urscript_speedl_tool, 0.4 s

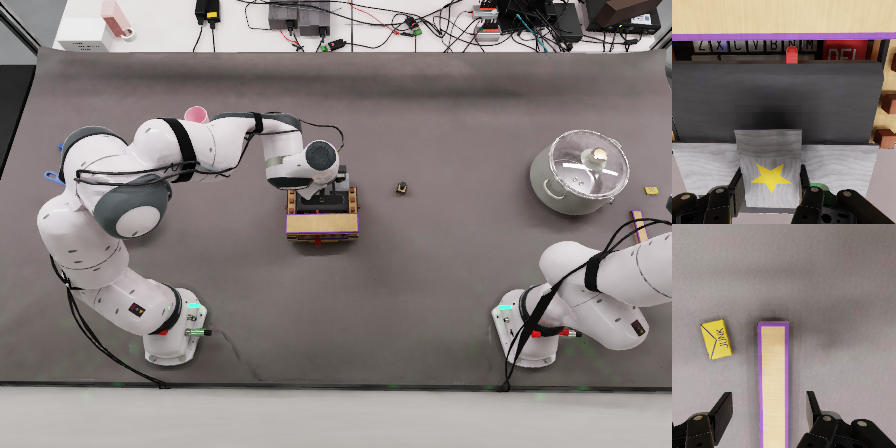R 969 1154 322, 0 100 0, -100 0 3, 65. L -55 1111 549, -4 95 29, -100 -3 -3, 47. Camera 1214, -1 94 34, 100 1 0

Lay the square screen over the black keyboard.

speedl(in_tool([0.000, 0.000, 0.000, 0.00, 0.00, 0.00]), a=5) # right
rq_move(69) # right
speedl(in_tool([-0.002, -0.005, 0.004, 0.08, -0.02, -0.02]), a=5) # left
rq_move(237) # left
